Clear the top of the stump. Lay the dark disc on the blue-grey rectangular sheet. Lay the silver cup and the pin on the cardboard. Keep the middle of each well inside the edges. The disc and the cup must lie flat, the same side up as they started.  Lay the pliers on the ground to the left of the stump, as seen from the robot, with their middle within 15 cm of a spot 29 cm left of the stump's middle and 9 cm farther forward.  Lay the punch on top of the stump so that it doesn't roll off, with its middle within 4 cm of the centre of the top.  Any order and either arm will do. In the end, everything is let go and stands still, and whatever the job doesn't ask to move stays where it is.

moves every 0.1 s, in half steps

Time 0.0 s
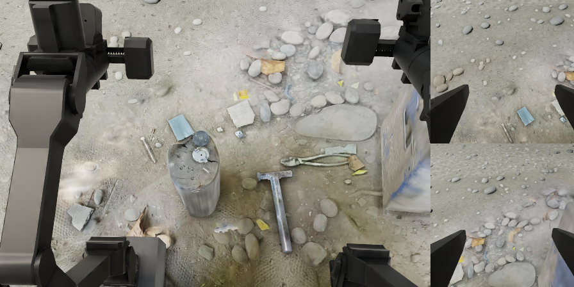C569 R567623355506550586600499494087 L449639357503565576600500497085

L509504496497500499500
L532514486492504496500
L561524469484506491500
L584534449476506490500
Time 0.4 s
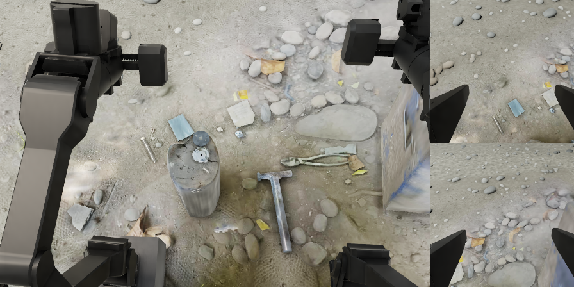C569 R567623355506550586600499494086 L458642353507570571600496494085

L596540431470508491500
L596538414469508494500
L587538400468508500500
L574532395472508505500
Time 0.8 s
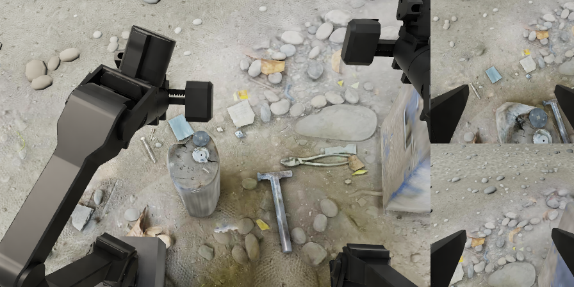C569 R567623355506550586600499494086 L477649335512584553599492490085

L556528397477508508500
L539522404482508509500
L523516419488506511500
L513510441492504510500
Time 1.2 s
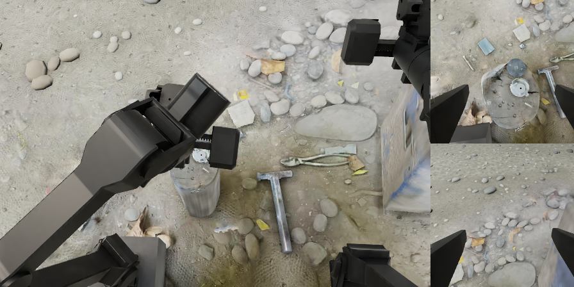C569 R567623355506550586600499494086 L484653317508590543599498486085

L505504465494502506500
L500500486
hold
hold
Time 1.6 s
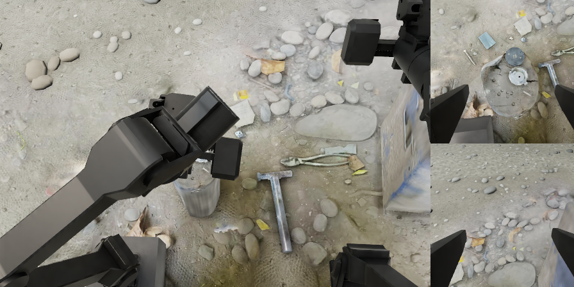C569 R567623355506550586600499494086 L484653314507591541599499486085

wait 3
L503504505496504505500
L511516517482510512500
L518532531466518521500
L522544543453524520500
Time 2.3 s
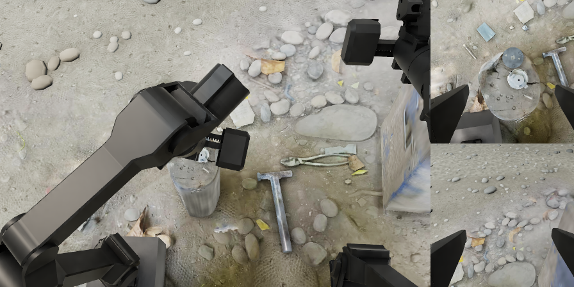C569 R567623355506550586600499494086 L487657318501597526597505477085

L520548547448526513500
L513544544455522504500
L508530530471514500500
L503514512488506501500
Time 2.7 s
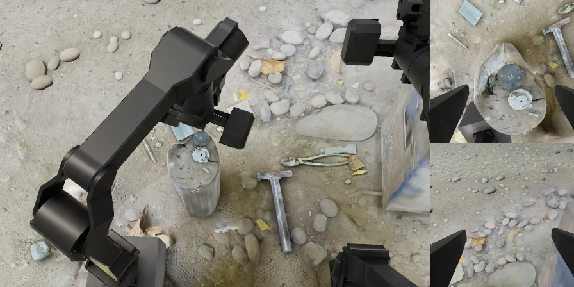C569 R567623355506550586600499494086 L489665326500600500593500464085

L501504502
hold
hold
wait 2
L498510501498500501460
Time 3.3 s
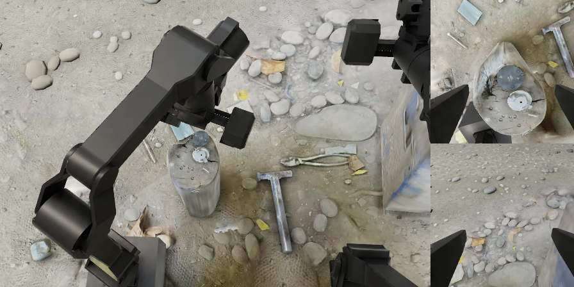C569 R567624355506551586600499494086 L489666326499600499593500464078

L500520500498498501460
L501526502498498501473
L501524502500500500495
L501518502502500499510
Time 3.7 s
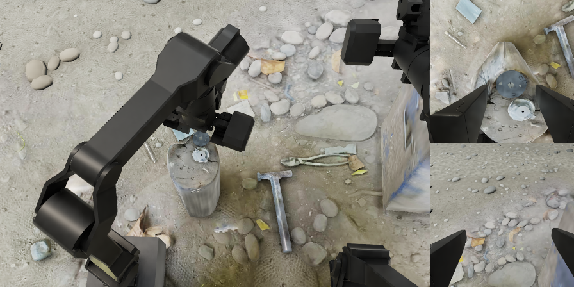C569 R567624355506551586600499494086 L489670326499600498594501465046

L500514500
L500508500
L501506502
L501504502
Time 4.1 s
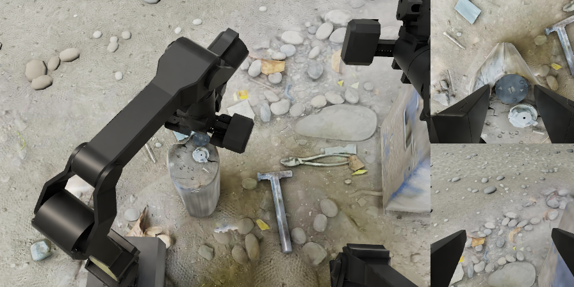C569 R567624355506551586600499494086 L489672326499600498594500465043

L500502500
L500502500500500500483
L500500500500500500483
L500500500500500500492
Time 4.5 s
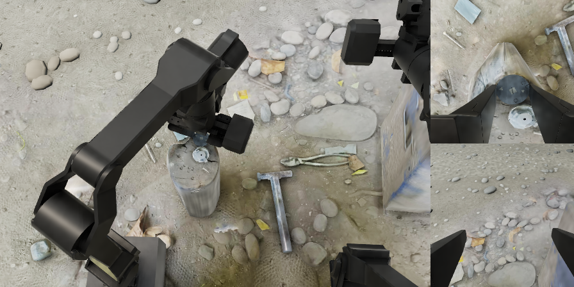C569 R567624355506551586600499494086 L489672326499600498594500465030

hold
L500496500
L503488501
L503480501502500499507
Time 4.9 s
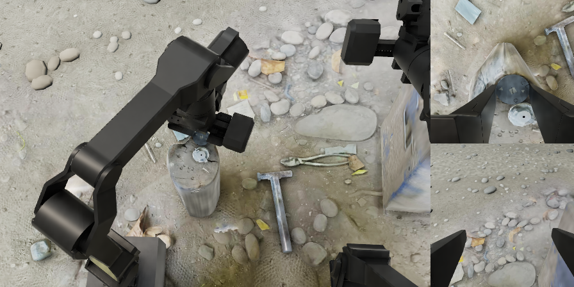C569 R567624355506551586600499494086 L489671326499600499594500465030

L501476502505500497500
L502474503507500496500
L502472503507500496500
L504472507505500497500
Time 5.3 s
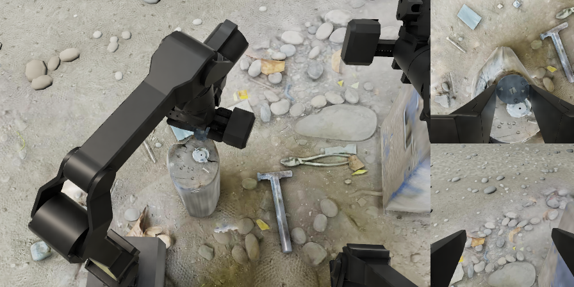C569 R567624355506551586600499494086 L490666327502600503594499465030

L506474508505500497500
L509474511507500496500
L509478513507500496500
L504486509
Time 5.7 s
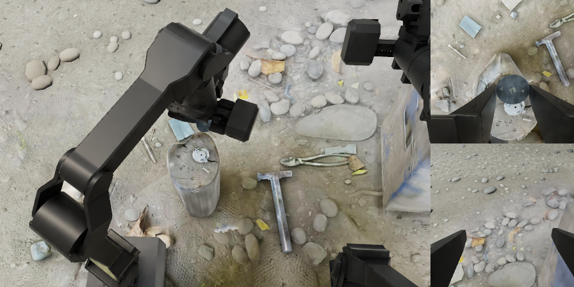C569 R567624355506551586600499494086 L491661329505600507593498465030

L501496502
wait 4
L501504504
L502518518
L506538537
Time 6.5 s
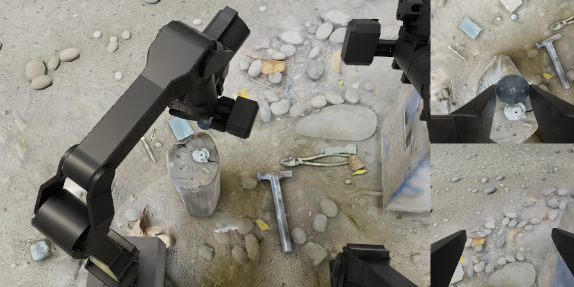C569 R567624355506551586600499494086 L492663331505600507594498465030

L507558553502498499500
L506576566503496498500
L500592575504494499500
L493604579504496499500
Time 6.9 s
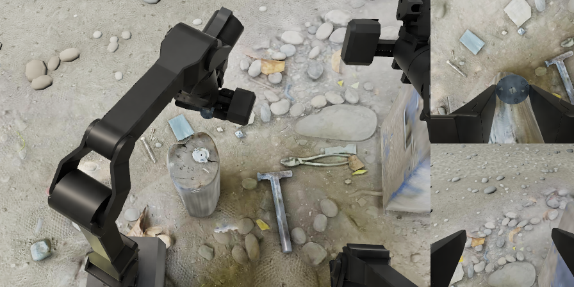C569 R567624355506551586600499494086 L492680345505599509595498468030

L485614578504494499500
L474622573504494499500
L466626564504494499500
L457624555504496499500
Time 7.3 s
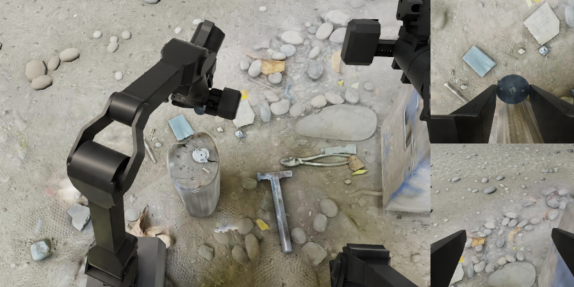C569 R567624355506551586600499494086 L487701357505599512596498471030

L454620543504496499500
L452610532506494501500
L455600523506494501500
L456586513506496501500
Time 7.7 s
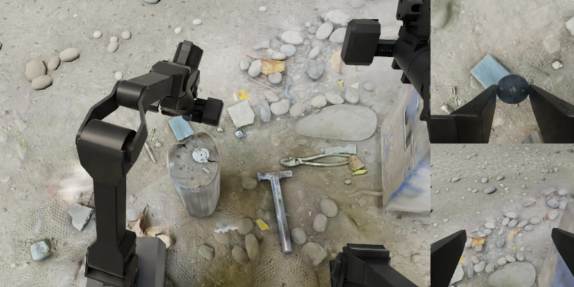C569 R567624355506551586600499494086 L478724363505599515597499475030

L464570507
L472550502502498499500
L484528501
L494512499
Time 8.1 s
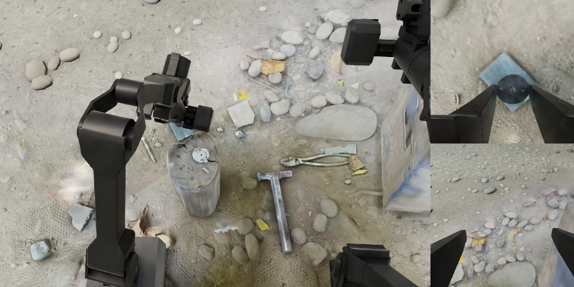C569 R567624355506551586600499494086 L472734364504598517597500477030

hold
hold
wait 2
L501512497486500504500
L501522497474500508500
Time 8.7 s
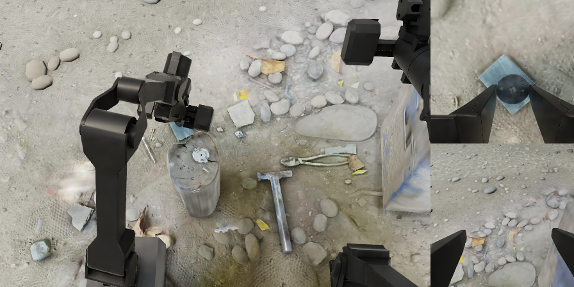C569 R567624355506551586600499494086 L472736364503599512597500476030

L499516498480500506500
L498514497486500504500
L500518500488500503500
L500518500486500504500
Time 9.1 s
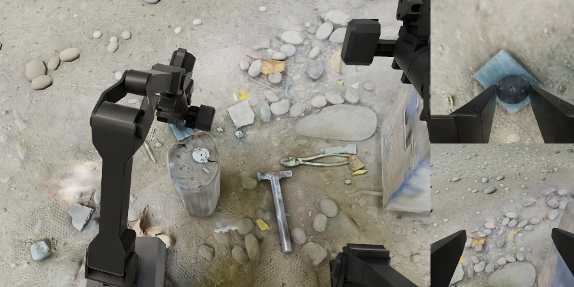C569 R567624355506551586600499494086 L472740363500600500597500476030

L500516500492500503500
L499512503
L500508500
L498504501
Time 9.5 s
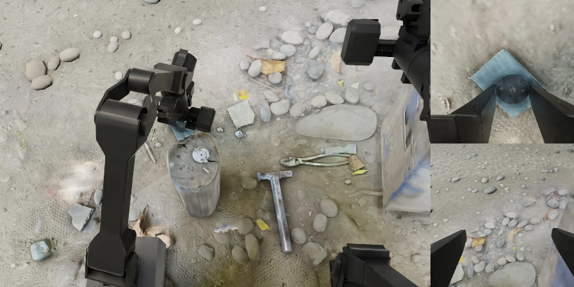C569 R567624355506551586600499494086 L472742363499600498597500476030

L498502501502500499514
L500502500500500500511
L500500500500500500506
hold
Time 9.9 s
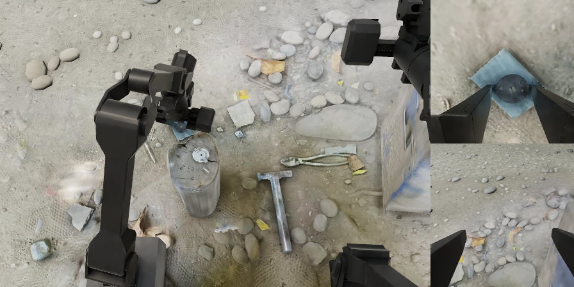C569 R567624355506551586600499494086 L472742363499600498597500476039

L500494500
L499488503
L499480503512500497500
L501474502523500494500
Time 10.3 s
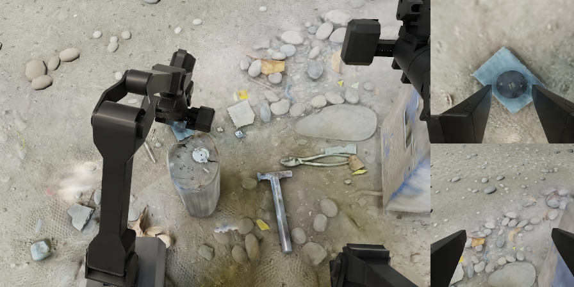C569 R567624355506551586600499494086 L472740363501600503597500476039

L501472502527500494500
L501470502527500494500
L498482501517500496500
L500494500
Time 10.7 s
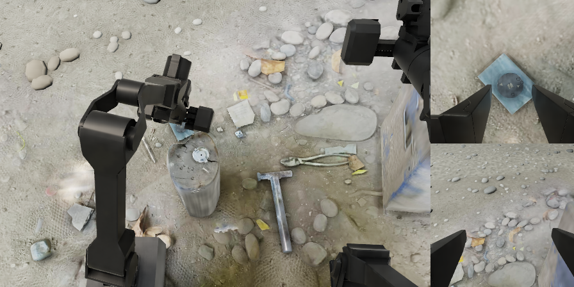C569 R567624355506551586600499494086 L472735364504598518597500476039

hold
hold
hold
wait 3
L504492499
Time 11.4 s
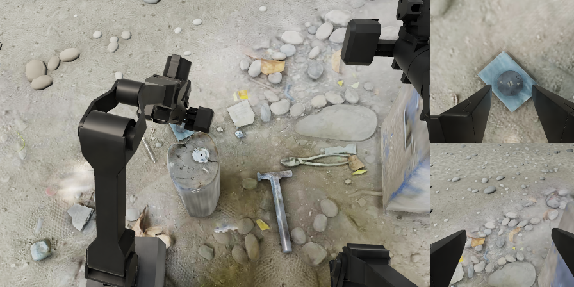C569 R567624355506551586600499494086 L472735363504598517597500476039

L518468498502498499500
L533434492503496501500
L548400485504492499500
L557372474506490498500
